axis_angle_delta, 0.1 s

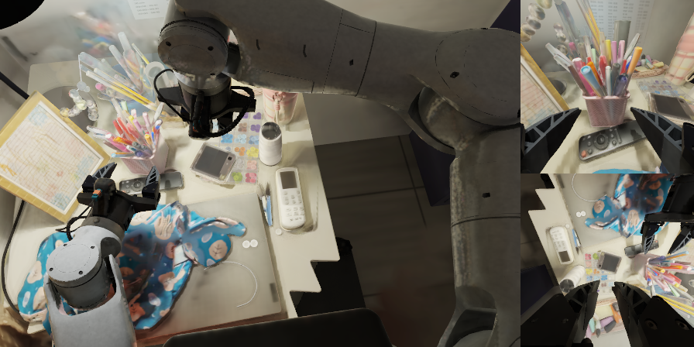R 428 46 226, 3 6 -100, 23 97 6, 25. L 425 227 84, 89 -21 -42, -23 -97 0, 79. Camera 82 5 827, 37 -5 -93, -13 -99 0

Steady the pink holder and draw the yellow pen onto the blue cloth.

right position: 0.9 2.6 -0.2; rotation: -0.04 -0.28 0.96 8.8; gripper: 2.4
left position: 0.0 0.0 0.0; rotation: -0.96 0.27 -0.05 0.1
